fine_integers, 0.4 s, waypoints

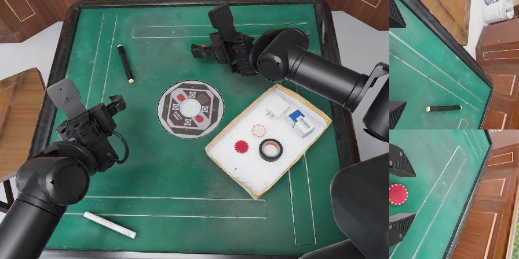R 730 1 40, 76 24 -60, 30 -95 0, 61. L 544 359 140, 69 16 -71, 23 -97 1, 108. Camera 75 197 848, 43 -9 -90, -31 -95 -6
73015,125,4028,-26583,-4071,-13339,6121,54395,35896,13999,-28107,-3307,-11597,10780

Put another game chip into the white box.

73125,221,1122,-26591,-4072,-13367,6094,54407,35891,14021,-28128,-3286,-11580,10764
